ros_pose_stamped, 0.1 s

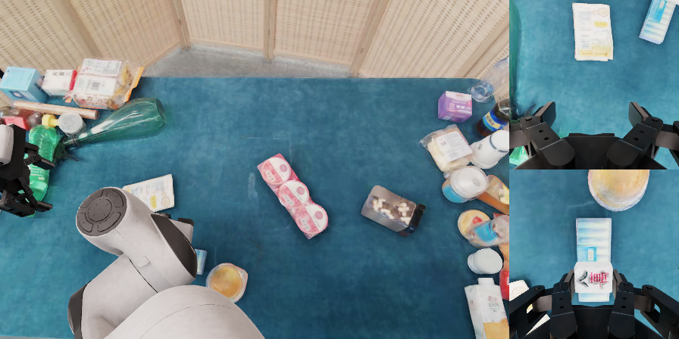R 332 198 85, 0 0 -100, -100 4 0, 40. L 427 448 174, 7 -24 -97, -96 -29 0, 85. Camera 229 -21 845, 39 6 -92, 11 -99 -2
right_pose: {position: {x: 0.3319, y: 0.1977, z: 0.0852}, orientation: {x: 0.693, y: -0.721, z: 0.002, w: 0.001}}
right_gripper: {position: 0.0404}
left_pose: {position: {x: 0.4273, y: 0.4476, z: 0.1738}, orientation: {x: 0.797, y: -0.590, z: 0.101, w: 0.076}}
left_gripper: {position: 0.0849}

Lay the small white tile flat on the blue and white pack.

right_pose: {position: {x: 0.3318, y: 0.1972, z: 0.0847}, orientation: {x: 0.693, y: -0.721, z: 0.001, w: 0.001}}
right_gripper: {position: 0.0004}
left_pose: {position: {x: 0.4271, y: 0.4477, z: 0.1736}, orientation: {x: 0.797, y: -0.591, z: 0.101, w: 0.075}}
